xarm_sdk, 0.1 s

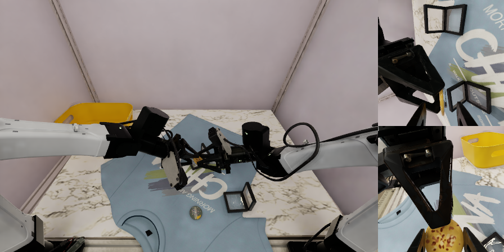R 234 -46 149, 2 98 -22, 99 -5 -15, 42. L 228 -15 157, 11 -82 -56, -8 56 -83, 35. Camera -86 -1 561, 77 -1 -64, 0 -100 1
right.set_servo_cartesian([233.8, -46.5, 149.2, -144.4, -74.6, 52.4])
right.set_gripper_position(378)
left.set_servo_cartesian([228.5, -15.4, 157.3, -124.2, -0.5, -172.3])
left.set_gripper_position(318)

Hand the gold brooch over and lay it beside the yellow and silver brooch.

right.set_servo_cartesian([233.8, -46.4, 149.2, -144.5, -74.7, 52.5])
right.set_gripper_position(347)
left.set_servo_cartesian([229.0, -22.0, 153.4, -124.0, -0.6, -172.3])
left.set_gripper_position(309)
